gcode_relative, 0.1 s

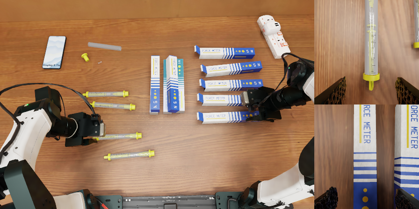R 291 -281 80, 0 49 -87, 100 3 2, 59. L 231 246 64, 2 -41 -91, -100 -1 -1, 50. Camera 68 26 801, 34 0 -94, -3 -100 -1

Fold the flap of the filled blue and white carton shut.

T1 G91 G1 X0.0 Y0.3 Z0.4 A0.0 B0.0 C0.2 S59.5
T2 G91 G1 X-0.3 Y0.0 Z-0.5 A0.0 B0.0 C0.0 S50.0
